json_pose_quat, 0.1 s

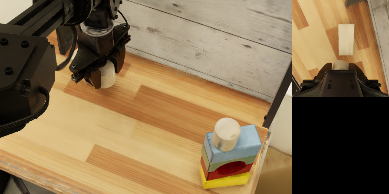R 320 69 76, -2 -1 -100, 94 -34 -2, 28. Camera 7 -129 604, 48 21 -85, 40 -92 0
{"arm": {"position": [0.320, 0.069, 0.076], "rotation": [0.003, -0.819, -0.574, 0.010], "gripper": 0.028}}

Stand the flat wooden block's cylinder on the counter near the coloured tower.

{"arm": {"position": [0.302, 0.017, 0.070], "rotation": [-0.002, -0.774, -0.633, 0.002], "gripper": 0.018}}
